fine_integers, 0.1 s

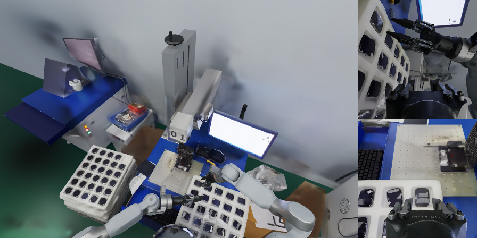R 513 -121 83, 19 49 -85, 94 -35 1, 43. L 379 -118 163, 21 -96 -18, 3 -18 98, 33. Camera -40 -18 1295, 68 4 -73, 5 -100 -1
51304,-12057,8321,-22619,-15765,-6517,4301,37855,-11757,16300,17445,1804,1632,3339

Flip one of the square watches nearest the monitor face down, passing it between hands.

51569,-12197,8311,-22631,-15941,-6474,4231,37933,-11860,16123,17356,1825,1559,3250
